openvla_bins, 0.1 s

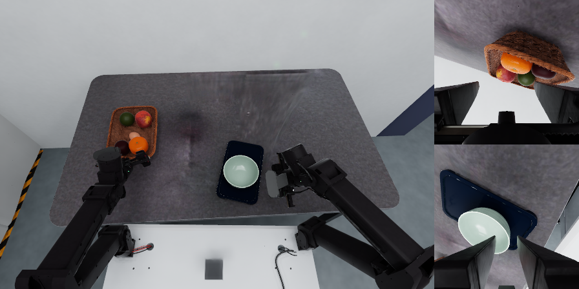R 194 128 791, -31 24 92, 13 97 -21, 29. L -307 44 838, 0 -40 92, -94 32 14, 80. Camera 874, 1 -52 -85

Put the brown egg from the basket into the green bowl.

140 128 124 129 129 145 86 123 116 135 108 127 117 216
